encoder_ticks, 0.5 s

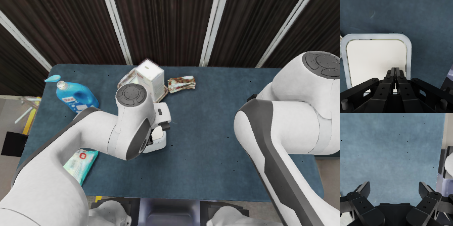R joints 1 -41 -1 -153 -1 113 45, 332 -252 317, 1 -1 -100, -100 -1 -1, 85. L joints -6 -26 -22 -160 -13 135 11, 324 93 199, 1 0 -100, -95 -32 -1, 1. Camera 126 -5 893, 39 2 -92, 4 -100 -1
2059,1577,2036,304,2036,3329,2560,85,1984,1747,1799,228,1899,3580,2168,1

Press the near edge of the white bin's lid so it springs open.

2059,1577,2036,304,2036,3329,2560,85,1988,1789,1792,214,1903,3633,2164,0
